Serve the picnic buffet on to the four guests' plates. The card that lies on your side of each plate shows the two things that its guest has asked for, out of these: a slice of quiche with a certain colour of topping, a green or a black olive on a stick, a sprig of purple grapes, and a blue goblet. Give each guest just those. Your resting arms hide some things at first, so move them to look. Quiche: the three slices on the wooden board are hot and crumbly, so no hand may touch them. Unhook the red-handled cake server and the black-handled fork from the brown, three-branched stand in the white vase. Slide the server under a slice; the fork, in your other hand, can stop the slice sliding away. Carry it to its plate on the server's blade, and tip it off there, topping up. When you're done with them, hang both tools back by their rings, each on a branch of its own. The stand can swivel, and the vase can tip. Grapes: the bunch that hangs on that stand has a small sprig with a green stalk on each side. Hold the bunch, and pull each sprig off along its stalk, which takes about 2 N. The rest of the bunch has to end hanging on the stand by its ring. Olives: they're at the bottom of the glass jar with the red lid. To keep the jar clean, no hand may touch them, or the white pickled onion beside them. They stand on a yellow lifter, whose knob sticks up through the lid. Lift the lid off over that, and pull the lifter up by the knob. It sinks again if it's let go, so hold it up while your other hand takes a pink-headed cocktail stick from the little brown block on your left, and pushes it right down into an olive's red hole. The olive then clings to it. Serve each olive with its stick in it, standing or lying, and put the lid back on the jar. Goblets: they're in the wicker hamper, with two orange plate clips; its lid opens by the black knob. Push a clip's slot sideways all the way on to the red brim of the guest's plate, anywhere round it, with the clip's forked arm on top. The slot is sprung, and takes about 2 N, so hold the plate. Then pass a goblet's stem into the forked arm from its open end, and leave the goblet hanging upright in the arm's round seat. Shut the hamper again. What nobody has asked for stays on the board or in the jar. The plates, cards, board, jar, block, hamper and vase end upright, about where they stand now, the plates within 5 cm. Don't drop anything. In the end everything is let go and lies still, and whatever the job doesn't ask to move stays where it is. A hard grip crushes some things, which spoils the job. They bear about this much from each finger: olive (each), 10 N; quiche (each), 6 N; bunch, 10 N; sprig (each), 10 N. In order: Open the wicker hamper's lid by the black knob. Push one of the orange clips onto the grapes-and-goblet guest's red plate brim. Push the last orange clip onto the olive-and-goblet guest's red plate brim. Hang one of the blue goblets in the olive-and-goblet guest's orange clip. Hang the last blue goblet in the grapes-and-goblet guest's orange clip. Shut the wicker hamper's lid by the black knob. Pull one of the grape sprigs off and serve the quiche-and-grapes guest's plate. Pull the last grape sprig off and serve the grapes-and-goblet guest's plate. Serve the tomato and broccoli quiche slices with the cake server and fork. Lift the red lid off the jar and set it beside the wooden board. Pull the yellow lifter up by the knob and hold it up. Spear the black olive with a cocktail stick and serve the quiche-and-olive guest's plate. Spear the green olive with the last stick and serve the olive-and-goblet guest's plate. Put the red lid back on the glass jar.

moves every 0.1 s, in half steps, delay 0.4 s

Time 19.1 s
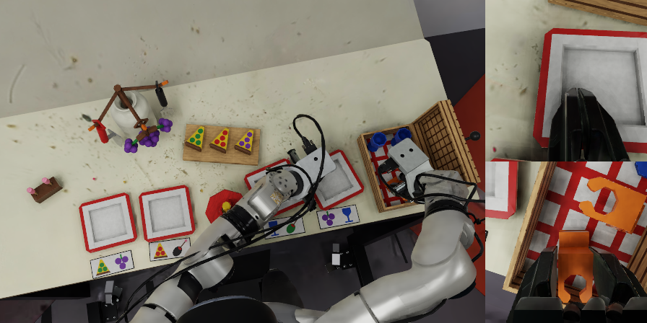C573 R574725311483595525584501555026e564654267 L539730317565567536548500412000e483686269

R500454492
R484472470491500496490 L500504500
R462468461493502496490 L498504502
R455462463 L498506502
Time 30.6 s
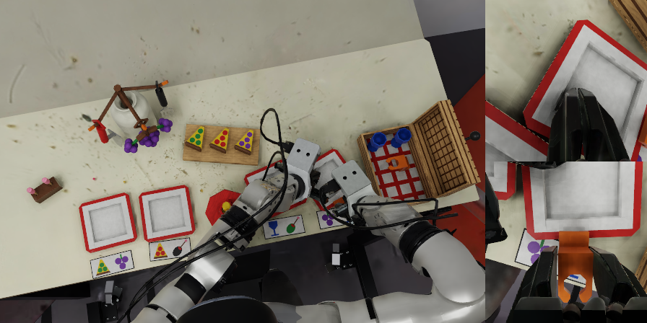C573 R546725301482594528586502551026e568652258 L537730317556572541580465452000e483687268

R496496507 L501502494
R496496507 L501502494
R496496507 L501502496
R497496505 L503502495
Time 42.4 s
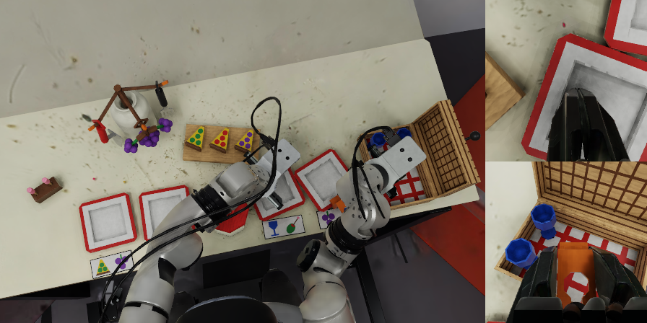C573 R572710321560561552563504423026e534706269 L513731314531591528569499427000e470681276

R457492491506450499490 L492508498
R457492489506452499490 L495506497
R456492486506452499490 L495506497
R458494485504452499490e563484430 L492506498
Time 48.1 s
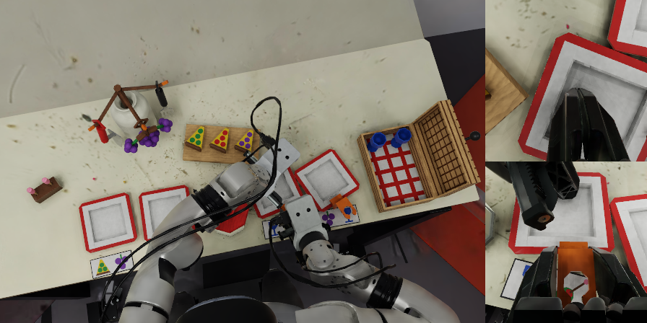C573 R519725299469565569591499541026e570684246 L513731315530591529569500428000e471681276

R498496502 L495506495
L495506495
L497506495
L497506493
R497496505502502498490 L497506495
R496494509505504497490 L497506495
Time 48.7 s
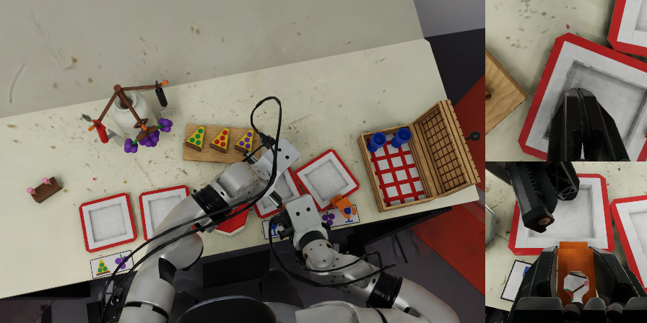C573 R519724299469565569591499541026e570684247 L513731315530591529569500428000e471681276

R497496505 L497506495
L495506493
L497506493
L497506493
L495506493
L495506493
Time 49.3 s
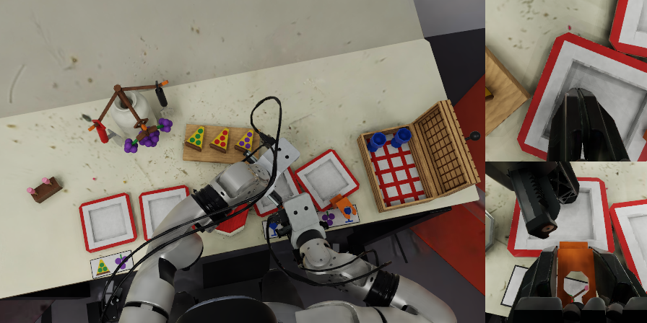C573 R518724300471565570592498540026e569685247 L513731315530591530569501428000e471681276

L497506493
L498506491
R500498502500500500514 L498508491
R500498502500500500513 L497506493
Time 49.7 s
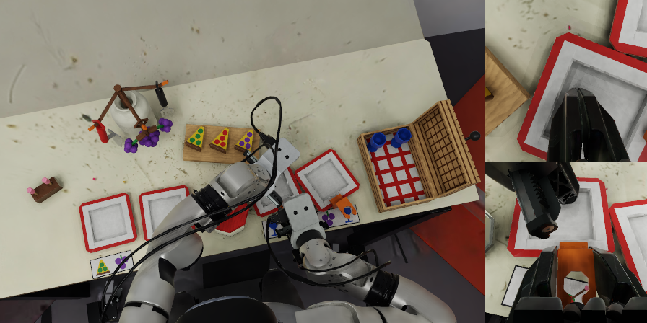C573 R518724300471565571592497540026e569686247 L513730315530591530569501428000e471681276

R501504496498498500509 L497506493
R502510492 L497506493
R502508492 L497506493
R502504498 L497506493
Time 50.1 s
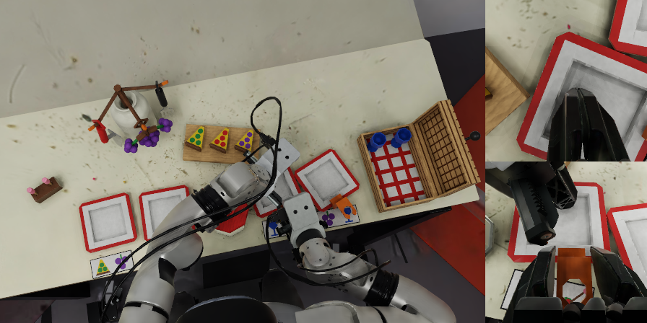C573 R518723301471563572592497539033e569686248 L513731315530591530569501428000e471681276

R502504498 L497506493
R502504498 L497506495
L497506495
L497506495
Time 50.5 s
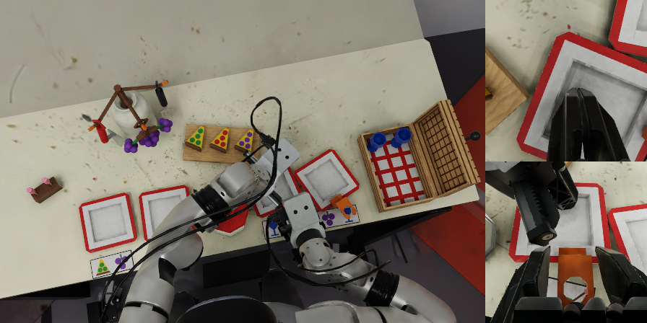C573 R518723301471563572592497540038e569686248 L513731315530591530569501428000e471681276

L497506495
R504480491 L493470492496500501540
R506458481 L490434490496500501540
R510452490502504502500 L485412503500502500532
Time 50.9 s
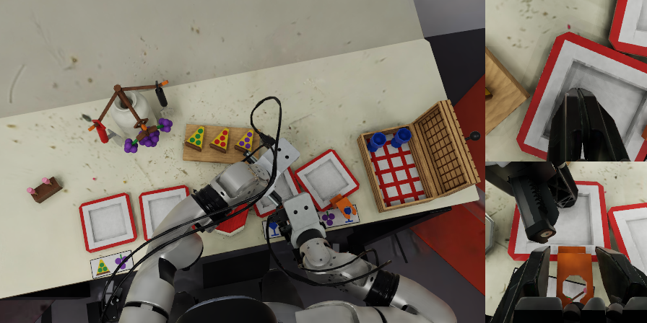C573 R518723301471564571592497540038e570685248 L513731315530591529569500428000e470681276

R510458508505508507500 L476410525505502497513
R515470518505510505500 L469430530504500499500
R517490533507512504500 L460444532509498498500
R521508546507514504500 L449454536514498501500
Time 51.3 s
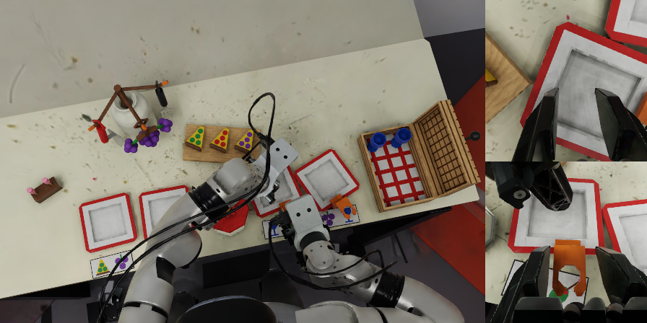C573 R520720299472565570591496540038e571682247 L511726313528592526569500428033e469679277

R526520551507514504500 L446454541518498500500
R538516549506518501500 L443464537528500502500
R550506552508522502500 L433472536536498504500e424504493
R542496544507518504500 L449478528534500503500e434502492
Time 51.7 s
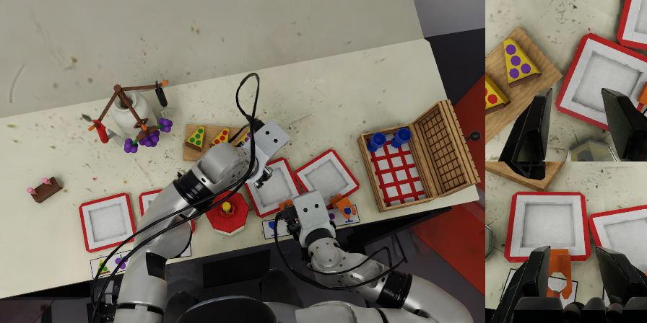C573 R522717302475563573594497535038e572678247 L504715318528591529570502428039e465672279

R550476535509520504500 L454480521533500501500
R556460527511520505500 L451486518534500501500
R547462521510516502500 L453482520531498501500
R546452522511516505500 L453476518534500501500
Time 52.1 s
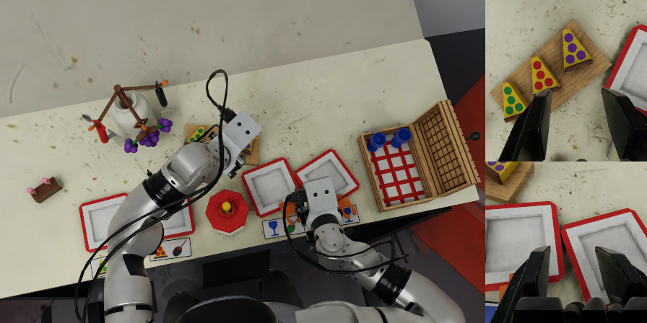C573 R529720310482561577597497525038e571681248 L491711324523587543571515431039e454673278

R551448521511518505500 L442474520538498502500
R547454519511516505500 L443476518536496504500
R545456526513516505500 L449470509536500502500
R553464530512516503500 L440470503536498502500
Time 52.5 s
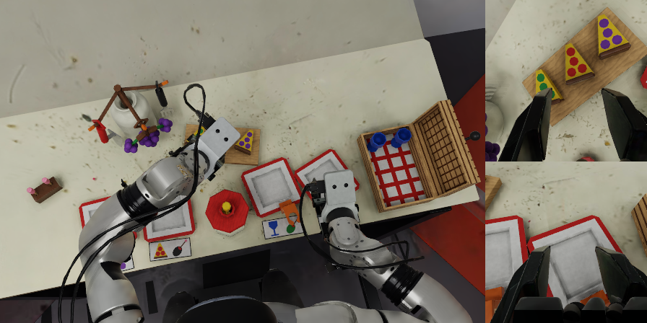C573 R537716313489558581599497515038e572678246 L482712326522580555571526434039e443675275

R555470529510516502500 L432468501536496504500
R557478531510514502500 L444462494534500501500
R558486533510514502500 L439460487534500501500
R560492536508514502500 L434460481533498501500
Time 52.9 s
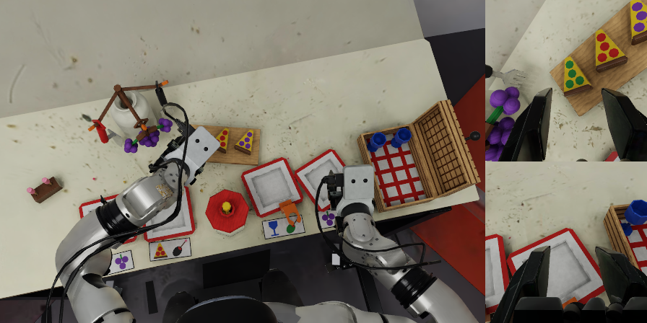C573 R545710315496555583600498506038e573674243 L471712326518571568571539441039e434678268

R555496537508514500500 L445456482533500501500
R548504531506510499500 L450456485531500501500
R541506527504508499500 L456458486526500502500
R534504522504508499500 L465460492524500501500
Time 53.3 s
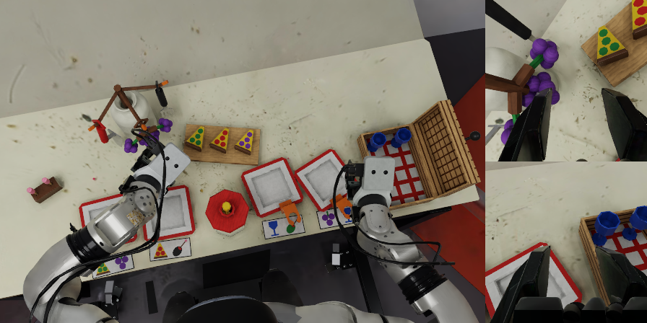C573 R554709320501553585600500499038e573673243 L458711323514561578570549449039e424678257

R527502516504506501500 L474464496520502500500
R519506516 L480474506518502500500
R515508518 L483480513516500501500
R511508517 L482484515514498501500
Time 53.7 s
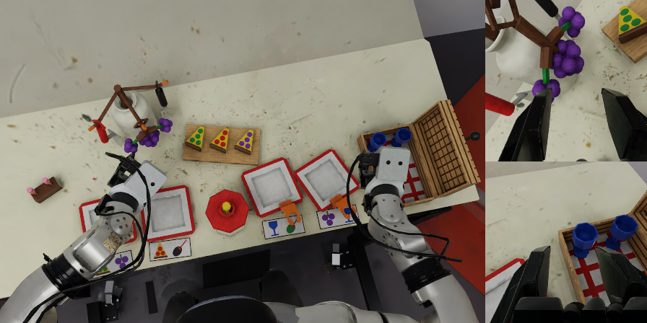C573 R561710325505551586600500494038e573675245 L448708318512552584570556455039e418675246

R510510512 L479488514512498503500
R509508514 L479490514512498503500
R509506514 L477490513512498503500
R509506514 L479490512510498502500
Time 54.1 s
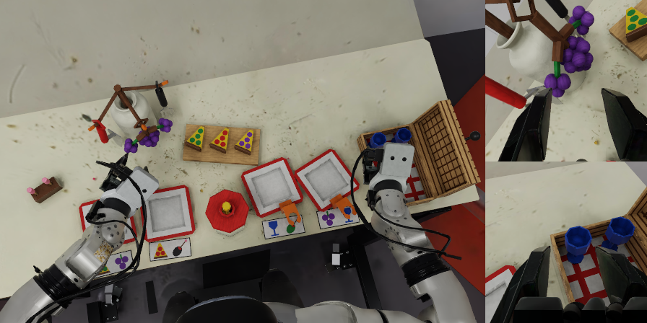C573 R563712327506550586600501493038e572676247 L446707317513547587570558458039e416674242

R508502510 L483488511508498502500
R507498508 L488484510508498502500
R505494505 L490486506506498501500
R505490507 L492484507506498501500
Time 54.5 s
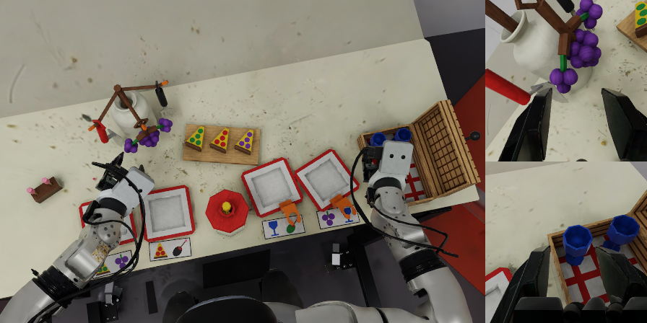C573 R563714329506551586600501492038e572678248 L444709318513544589570560460039e416675241

R505490507 L490484506506498501500
R505490507 L490484506505498503500
R503490505 L492486507506498501500
R501492504 L495490505
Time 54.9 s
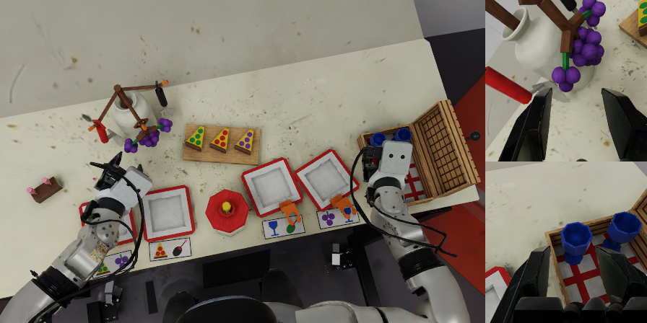C573 R564716329506551586600500492038e572679248 L443709318513544589570560460039e416675241

R502494502 L497492503
L500496502
hold
hold
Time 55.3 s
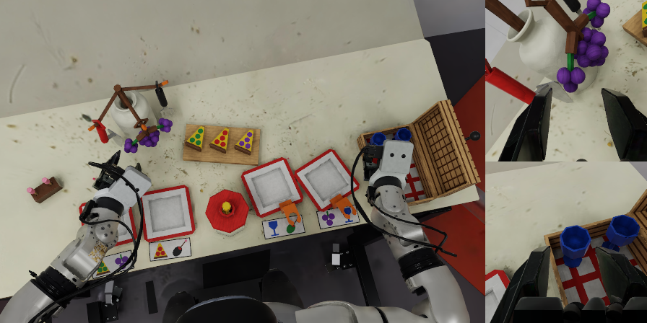C573 R564715330507550586600500492038e572679249 L442708319512542590570561462039e416675241

hold
hold
R501506504
R503510507
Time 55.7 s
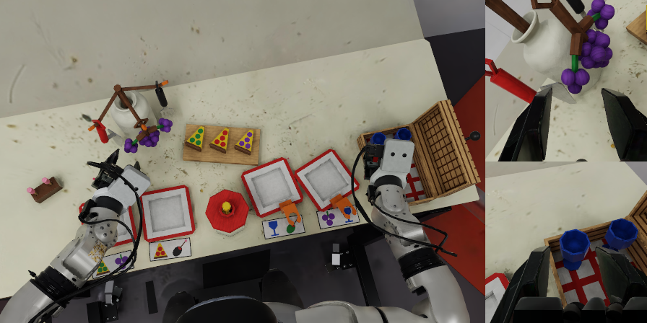C573 R564714330507549587600500492038e571679249 L442707319512542590570561463039e416675241

R502516509500502498500
R503518507
R502518509
R504518509
R502518509
R502518511
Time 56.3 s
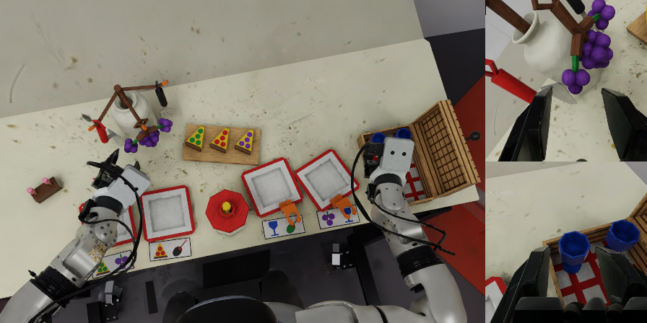C573 R564715331507549587600501491038e571681250 L442707319512541590570561463039e416675241

R502516511
R501516513
R502514511
R500514510
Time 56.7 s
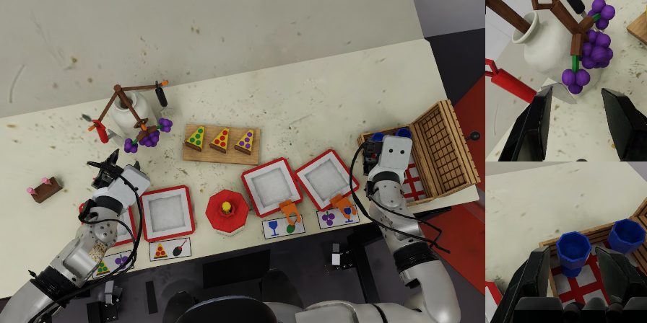C573 R565718333508548587600500490038e570683251 L442707319512541590570561463039e416675241

R499510504
R498506502
hold
hold
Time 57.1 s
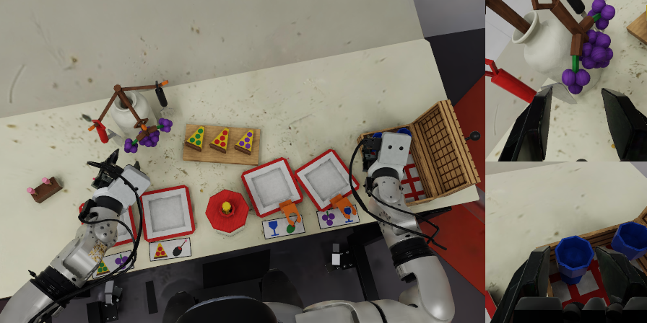C573 R566720336508548587600500490038e569684253 L442707319512541590570561463039e416675241

hold
hold
hold
hold
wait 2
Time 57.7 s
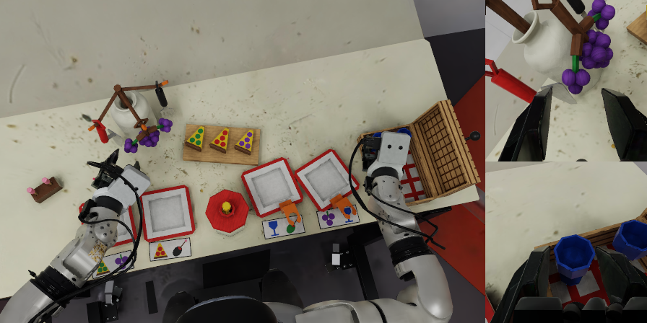C573 R566720336508549587600500490038e569685254 L442707319512541590570561463039e416675241

R502500500500500500495
R502500500500500500495
R502500500500500500490
R500500500500500500490
R500500500500500500490
R500500500500500500495
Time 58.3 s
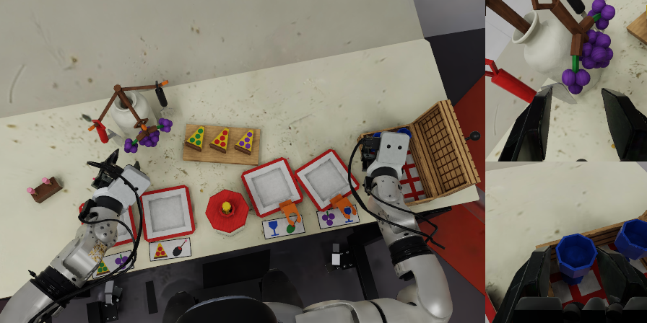C573 R565721336508549587600500491035e568685254 L442707319512541590570561463039e416675241

R500500500500500500495
R498466498500500500495
R497434497500498500505
R479428475500488502500
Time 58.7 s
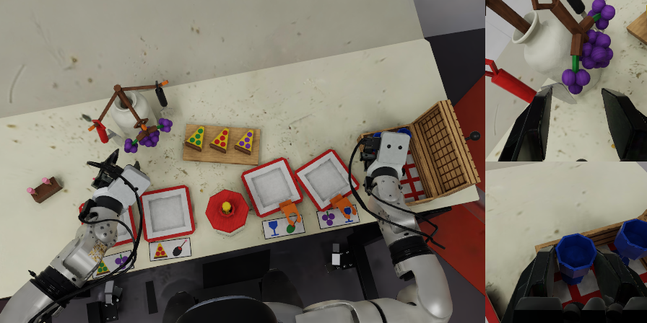C573 R565721336508549587600500491030e569685254 L442707319512541590570561463039e416675241

R463444453501478504500
R458456450503474505500
R453450455509470506500
R450454450509468506500
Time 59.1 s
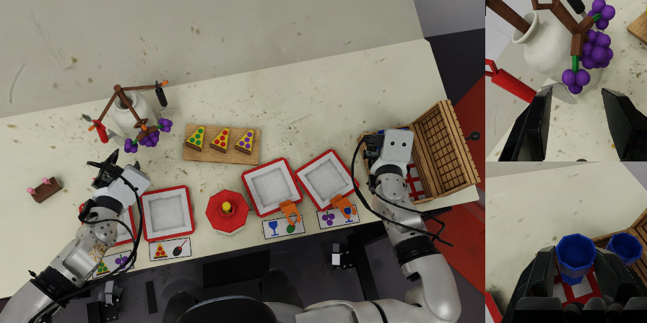C573 R566715335508550587600498492030e570680252 L442707319512541590570561463039e416675241

R455460445507470504500
R453462445509468504500
R451466442508468502500
R452474438506468501500
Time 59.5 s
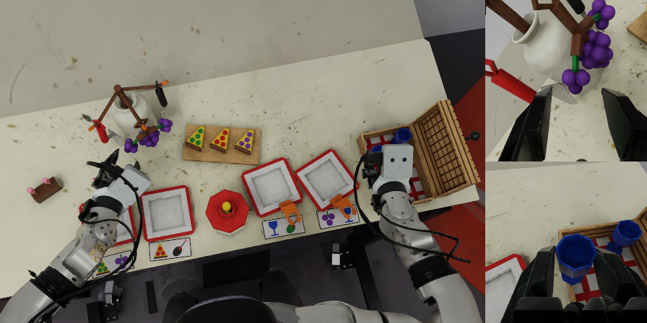C573 R560710324495553585600499507030e573672244 L442707319512541590570561463039e416675241

R448482437504470499500
R446490437504472499500
R440496436504472501500
R460498456502482500500
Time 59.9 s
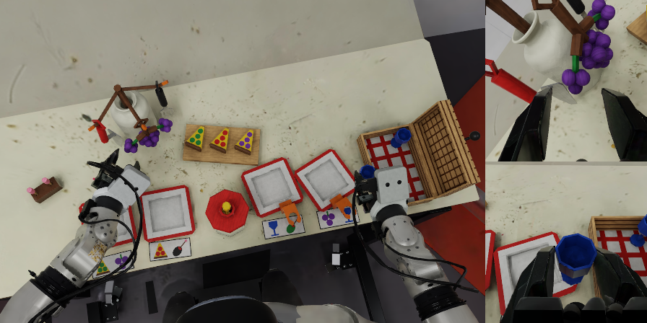C573 R552706313478551583597501526030e573669233 L442707319512541590570561463039e416675241

R458506458500482500500
R452514450498482502500
R440520440498480502500
R457516456498486502500
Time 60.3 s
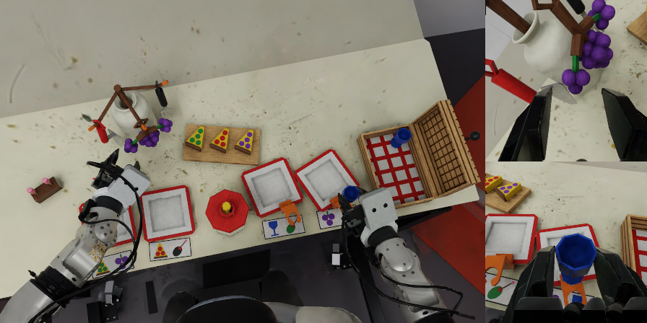C573 R543704302464549579591500542030e571668224 L442707319512541590570561463039e416675241

R454516457498486502500
R455520455497486503500
R451522452497486503500
R458520458497488503500e497492493
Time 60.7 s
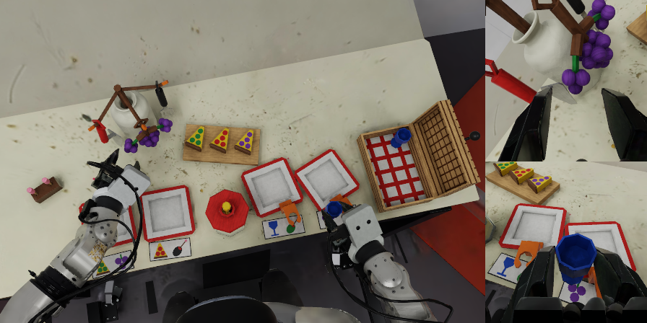C573 R535706295455549575585499552030e569668220 L442707319512541590570561463039e416675241

R470514469495492503500e500486500
R479518483495496503500
R487520493
R491524496
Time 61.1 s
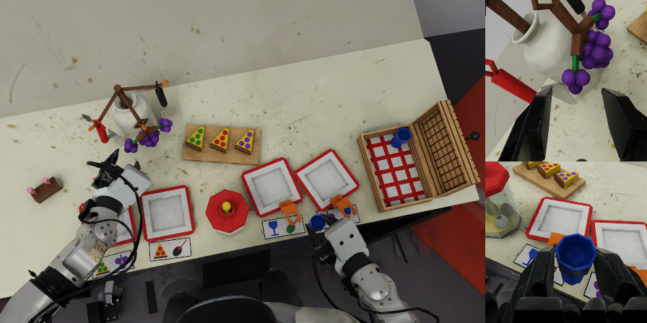C573 R528708289449548571580498559030e568669218 L442707319512541590570561463039e416675241

R495528493493502503500
R495526493493502503500
R495526493493502503500e505504513
R495524495495502503500e507502516
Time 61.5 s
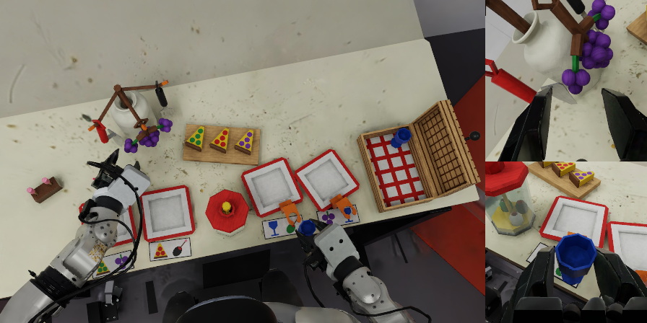C573 R524710288445547569578498563030e568669220 L442707319512541590570561463039e416675241

R495520495495502503500
R497512493495504503500
R498508491495504503500
R498506489495502503500
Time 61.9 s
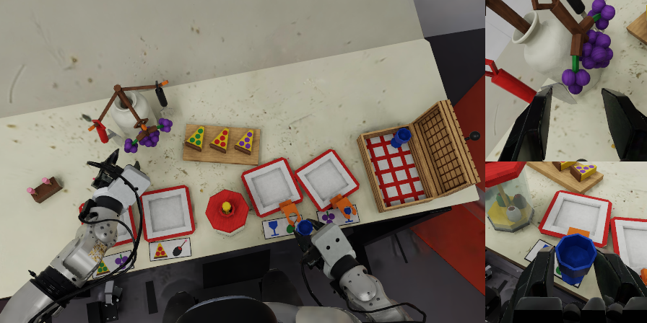C573 R523714288445548568577498564030e569672222 L442707319512541590570561463039e416675241

R498506489
R498504491
R499504494
R499502496
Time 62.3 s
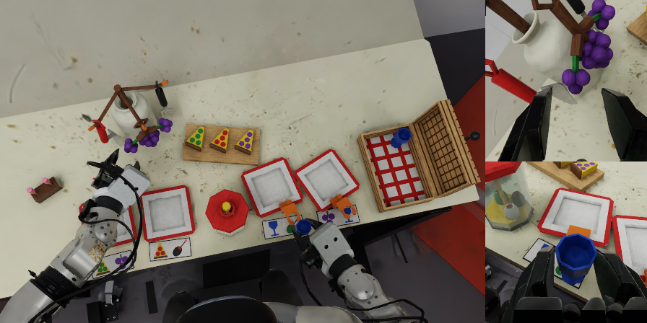C573 R523715289445548569577498563030e570672223 L442707319512541590570561463039e416675241

hold
hold
hold
hold
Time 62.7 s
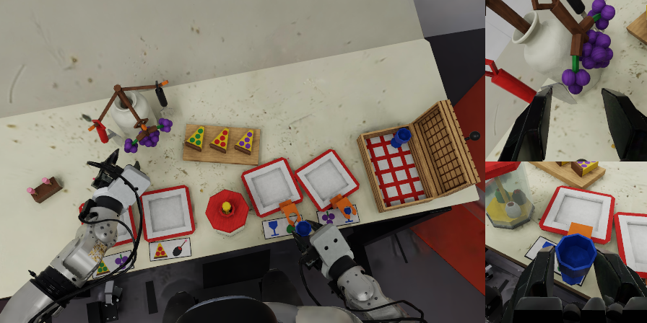C573 R523716288445549568578499563030e570672223 L442707319512541590570561463039e416675241

R496500501500492500500
R495500503500486500500
R496500507500480500500
R498500510500480498500
R498500510500478498500
R498500510500478498500
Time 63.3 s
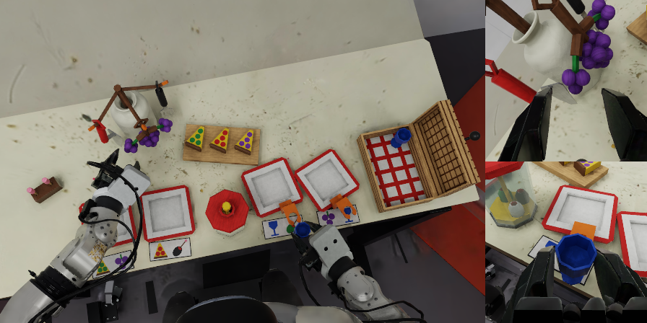C573 R522716287443549566576500565030e570672223 L442707319512541590570561463039e416675241

R499500514500482498500
R498500518500486498500
R501500515500492498500
R501502515
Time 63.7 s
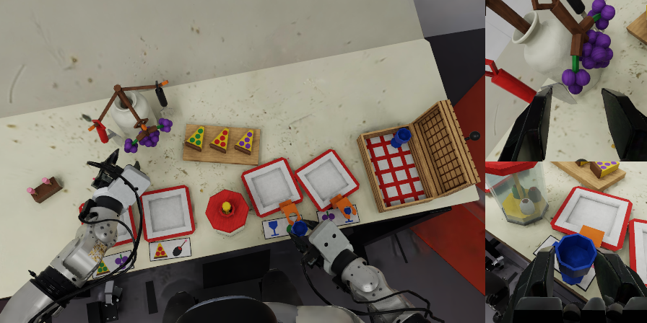C573 R521716288435549558567501574030e571671227 L442707319512541590570561463039e416675241

R499502516
R498502520
R501504515
R503506515
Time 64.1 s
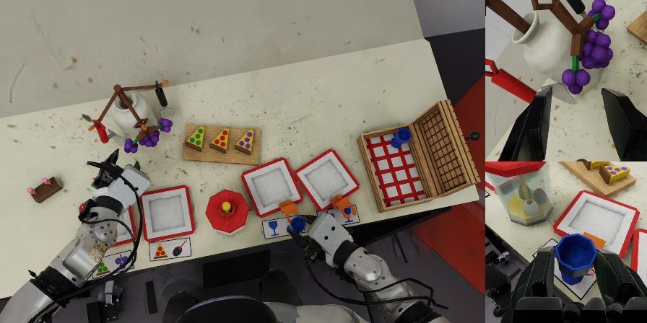C573 R520716289431549552561501580030e572672231 L442707319512541590570561463039e416675241

R500506516
R500506518e503500523
R503512513
R504514509
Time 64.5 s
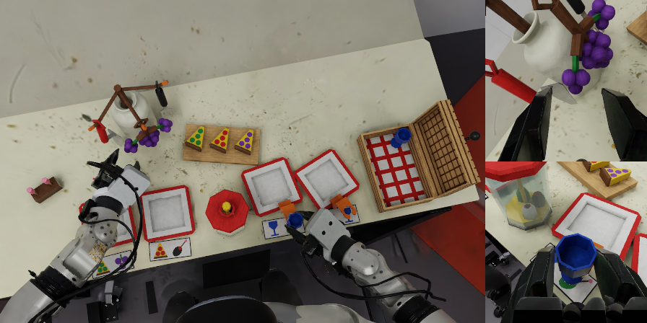C573 R519716291430549552560501580030e572673233 L442707319512541590570561463039e416675241

R505516507
R505512505
R507506506
R505500507
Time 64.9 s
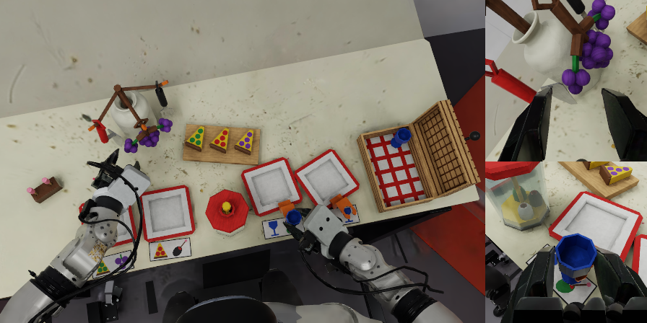C573 R518717293430550551560501580030e573673236 L442707319512541590570561463039e416675241

R505498507
R505500507
R505500507
R503498507
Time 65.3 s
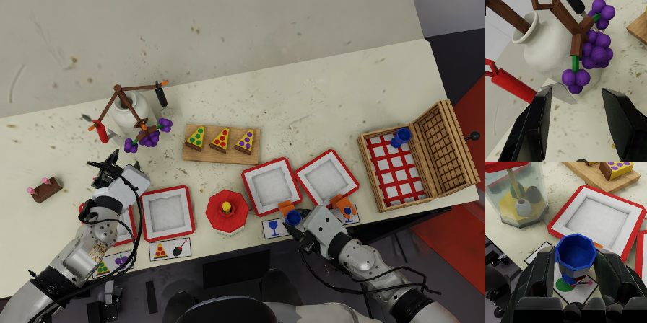C573 R518719293430550551560502580030e573675236 L442707319512541590570561463039e416675241

R503500503
R502498502
hold
hold
hold
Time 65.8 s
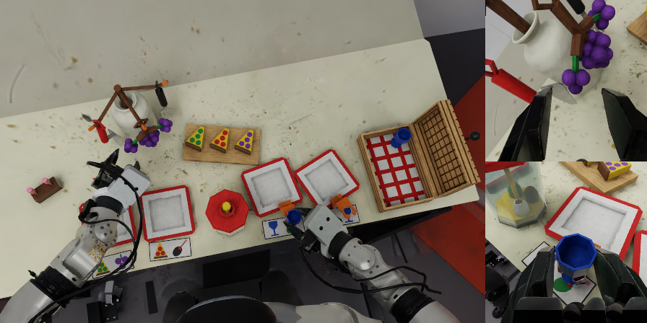C573 R519719293431550552560501580030e573675236 L442707319512541590570561463039e416675241

hold
R500500500500500500514
R500500500500500500512
R500500500500500500508
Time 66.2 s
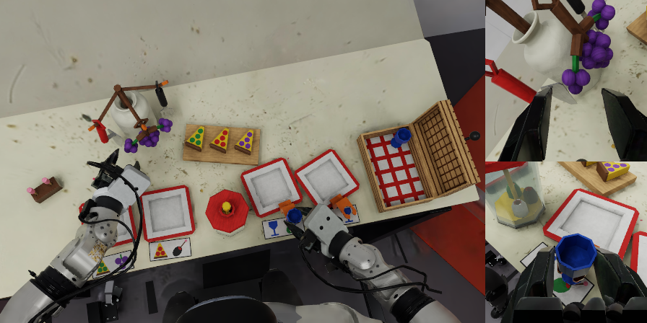C573 R519719294431550552560501580030e573675236 L442707319512541590570561463039e416675241

hold
hold
hold
R515474489
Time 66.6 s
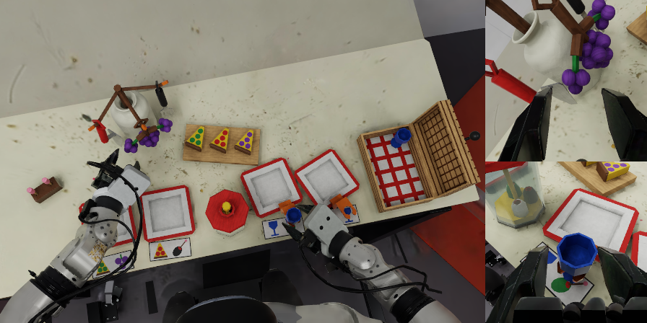C573 R519719294431550552560501580041e573674236 L442707319512541590570561463039e416675241

R530448476
R541432489503512503500
R546426514509522504500
R550450535509534504500
R550474542505540503500
R549490546503546503500
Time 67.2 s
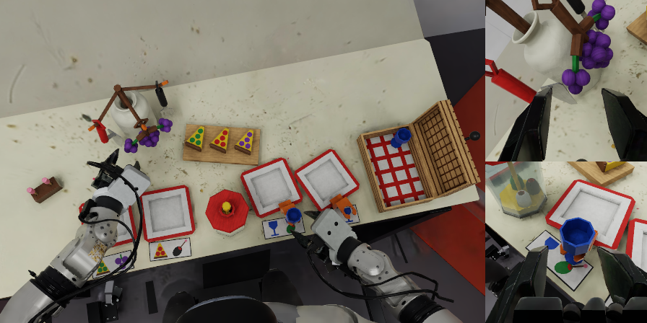C573 R524716290433553552562502578041e573669233 L442707319512541590570561463039e416675241

R552498542502548502500
R553500540500548502500
R553502540500546502500
R553504538498546502500
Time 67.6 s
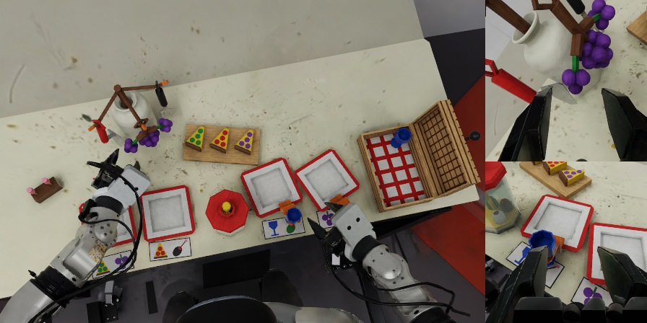C573 R532709295444550566576500565041e572664228 L442707319512541590570561463039e416675241

R555506539498546502500
R557506537498548502500
R557506537498548502500
R558508535498548502500
